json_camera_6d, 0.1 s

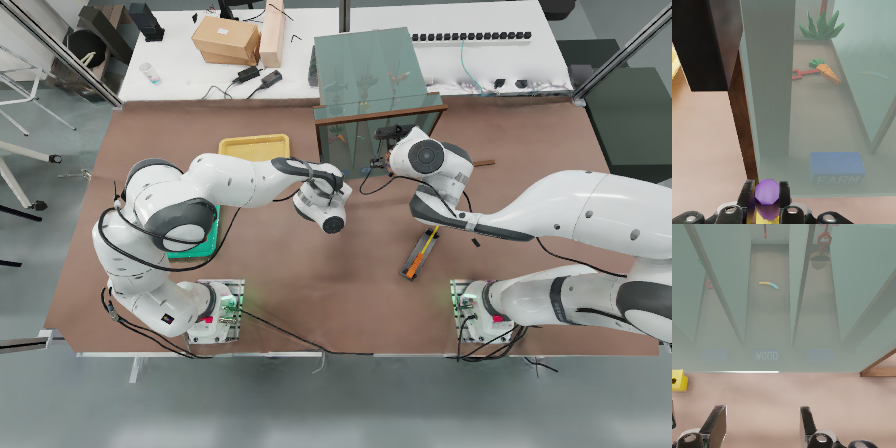R 168 -206 860, -5 -20 98, 99 -13 2, 52. L -33 -178 1078, -8 -53 84, 99 -12 2, 17. Camera 1051, -2 -32 -95
{"right": {"position": [0.168, -0.206, 0.860], "rotation": [-0.123, -0.972, -0.201, 0.991, -0.131, 0.024], "gripper": 0.052}, "left": {"position": [-0.033, -0.178, 1.078], "rotation": [-0.092, -0.840, -0.535, 0.992, -0.121, 0.019], "gripper": 0.017}}

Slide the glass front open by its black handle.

{"right": {"position": [0.168, -0.206, 0.859], "rotation": [-0.123, -0.972, -0.200, 0.991, -0.130, 0.023], "gripper": 0.051}, "left": {"position": [-0.065, -0.154, 1.037], "rotation": [-0.110, -0.820, -0.561, 0.991, -0.136, 0.004], "gripper": 0.000}}
